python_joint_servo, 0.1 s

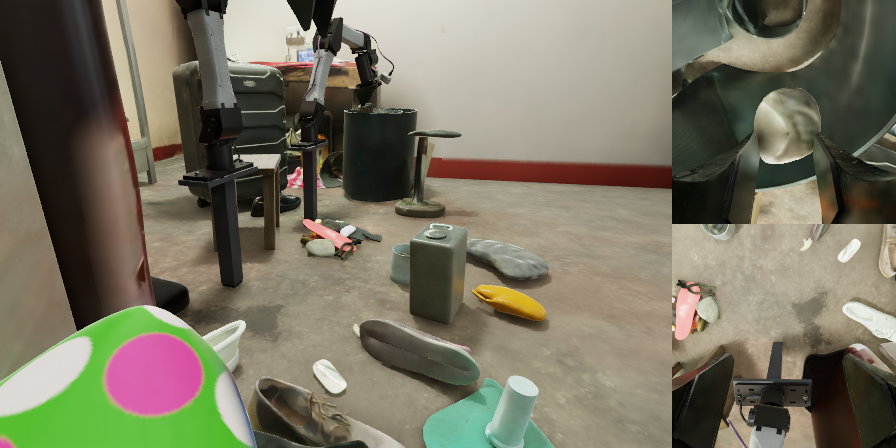R joints -10 84 109 -87 -5 -9, 270 -317 609, 47 1 -88, 1 -100 -1, 87. L joints 74 112 104 -72 14 77, 116 671 448, 28 11 -96, -5 -99 -13, 40. Camera 545 -1024 490, -30 89 -34, 95 32 0
right.servo_j([-0.178, 1.469, 1.906, -1.526, -0.095, -0.163])
right.gripper.move(0.087)
left.servo_j([1.296, 1.952, 1.819, -1.250, 0.236, 1.339])
left.gripper.move(0.040)

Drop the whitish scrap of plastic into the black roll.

left.servo_j([1.315, 1.992, 1.867, -1.192, 0.247, 1.322])
left.gripper.move(0.000)
